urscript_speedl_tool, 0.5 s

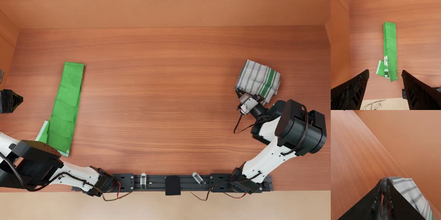R 301 819 357, -53 17 83, 60 -62 51, 10. L -501 602 243, 4 89 45, 100 -1 -7, 62. Camera 890, -1 95 32, 100 1 0

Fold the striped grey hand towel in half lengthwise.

speedl(in_tool([0.000, 0.001, 0.000, 0.00, 0.00, 0.00]), a=5) # right
rq_move(255) # right
speedl(in_tool([0.000, 0.000, 0.000, 0.00, 0.00, 0.00]), a=5) # left
rq_move(81) # left
